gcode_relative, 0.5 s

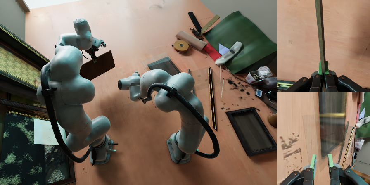R 482 -91 104, 39 -71 -58, 28 -51 81, 29. L 569 362 305, 0 0 -100, -83 -56 0, 6. Camera -187 40 1168, 48 -2 -88, -1 -100 2

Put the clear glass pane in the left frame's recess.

T1 G91 G1 X3.5 Y-8.1 Z-37.6 A0.1 B0.0 C-0.2 S29.4
T2 G91 G1 X0.0 Y0.0 Z0.0 A0.0 B0.0 C0.0 S0.0
